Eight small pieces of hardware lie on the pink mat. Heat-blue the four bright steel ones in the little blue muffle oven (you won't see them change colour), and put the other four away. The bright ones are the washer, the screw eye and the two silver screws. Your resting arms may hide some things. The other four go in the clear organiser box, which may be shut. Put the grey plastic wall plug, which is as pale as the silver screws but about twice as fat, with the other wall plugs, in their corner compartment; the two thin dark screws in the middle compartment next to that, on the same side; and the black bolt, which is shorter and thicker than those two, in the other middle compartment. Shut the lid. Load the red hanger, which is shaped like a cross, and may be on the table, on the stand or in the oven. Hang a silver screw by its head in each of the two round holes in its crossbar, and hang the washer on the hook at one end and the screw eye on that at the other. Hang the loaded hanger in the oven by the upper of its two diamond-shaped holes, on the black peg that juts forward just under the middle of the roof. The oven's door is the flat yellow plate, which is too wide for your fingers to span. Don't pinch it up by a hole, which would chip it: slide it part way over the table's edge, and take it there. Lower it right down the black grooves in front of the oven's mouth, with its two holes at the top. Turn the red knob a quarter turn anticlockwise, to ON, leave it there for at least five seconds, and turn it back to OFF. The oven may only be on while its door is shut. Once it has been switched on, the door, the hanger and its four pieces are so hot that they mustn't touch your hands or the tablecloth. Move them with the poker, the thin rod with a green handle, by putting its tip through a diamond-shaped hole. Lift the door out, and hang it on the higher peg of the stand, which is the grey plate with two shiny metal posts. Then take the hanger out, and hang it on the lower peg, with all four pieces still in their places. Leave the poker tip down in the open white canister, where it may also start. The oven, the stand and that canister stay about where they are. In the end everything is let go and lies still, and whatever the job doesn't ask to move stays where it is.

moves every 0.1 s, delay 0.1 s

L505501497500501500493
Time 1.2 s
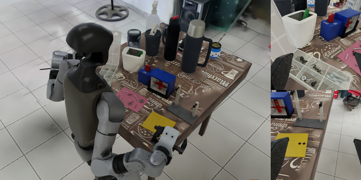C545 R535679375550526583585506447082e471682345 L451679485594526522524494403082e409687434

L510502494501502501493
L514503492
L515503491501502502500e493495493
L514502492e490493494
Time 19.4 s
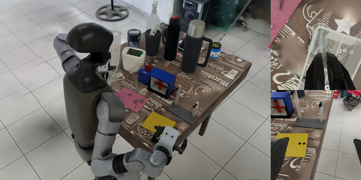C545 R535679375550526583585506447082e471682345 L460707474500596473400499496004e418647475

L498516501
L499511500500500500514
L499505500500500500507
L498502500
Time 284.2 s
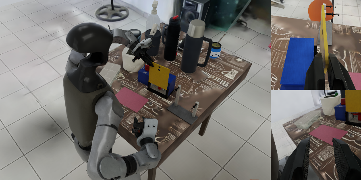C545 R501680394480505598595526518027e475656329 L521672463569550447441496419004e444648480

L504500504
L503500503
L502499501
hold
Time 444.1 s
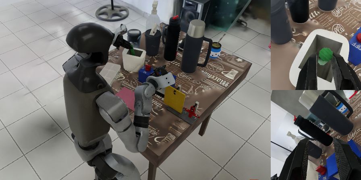C545 R533660445559500581547581465029e500689371 L496680513584554506509497400016e434668475

L501505500
L501505500
L501504500
L501505500
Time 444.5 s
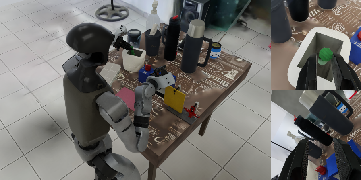C545 R533660445559500581547581465029e500689371 L496682513584554506508497400016e433669475

L501503500
L501502500
L501504500
L501505500
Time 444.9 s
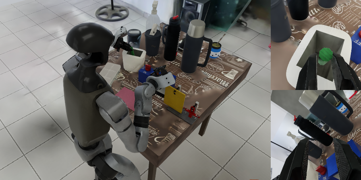C545 R533660445559500581547581465029e500689371 L496684513584554506508497400016e433670474

L501503500
L500503500
L500503500
L500503500
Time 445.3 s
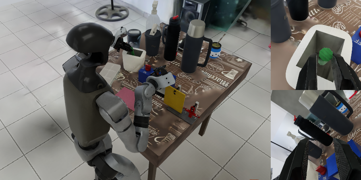C545 R533660445559500581547581465029e500689371 L496684513585553506508498400016e433670474

L500503500
L500503500
L500503500
L500500500500500500490
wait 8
L500500500500500500508
hold
hold
hold
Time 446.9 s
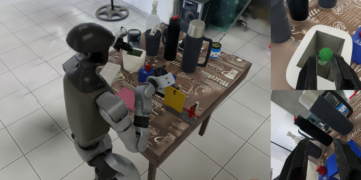C545 R533660445559500581547581465029e500689371 L496684513585553506508498400016e433670474

hold
L500500500500500500514
hold
L500500499500500500496
L500500499500500500492
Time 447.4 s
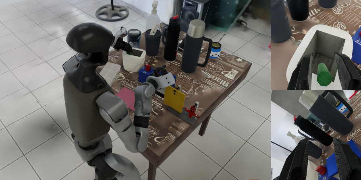C545 R533660445559500581547581465029e500689371 L496684513584553506508498400027e433670474

hold
hold
hold
hold
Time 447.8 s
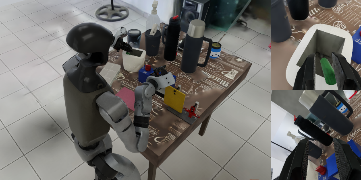C545 R533660445559500581547581465029e500689371 L496684513584553506508498400020e433670474

L501499500500500500524
L501500500500500500524
L500500500500500500513
hold
